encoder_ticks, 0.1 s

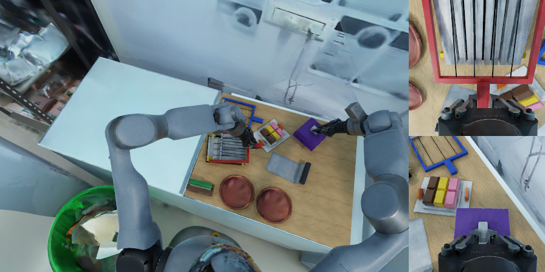R joints -123 -65 47 45 98 -11 -62, 701 -276 141, 24 40 -88, 86 -50 1, 16. L joints 119 67 -74 -86 85 -22 -31, 547 -39 111, 13 -55 -83, 97 23 -1, 22. Camera 104 57 1068, 39 14 -91, 33 -95 0
648,1304,2585,2559,3161,1926,1338,16,3403,2813,1202,1065,3012,1799,1701,22

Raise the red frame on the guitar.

610,1311,2581,2502,3154,1945,1301,0,3374,2745,1197,1029,3018,1837,1682,0
